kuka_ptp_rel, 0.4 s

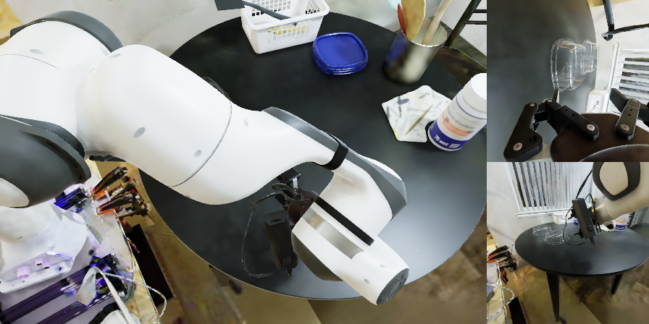R joints -34 41 -8 -95 47 86 -59, 507 -190 127, 2 87 -49, 1 49 87, 88. Camera 279 -439 780, 25 43 -86, 86 -51 -1

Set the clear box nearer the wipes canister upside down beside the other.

PTP_REL {A1 -0.08, A2 -0.25, A3 0.11, A4 -0.33, A5 -0.14, A6 0.37, A7 -0.23}
GRIP(87.2)
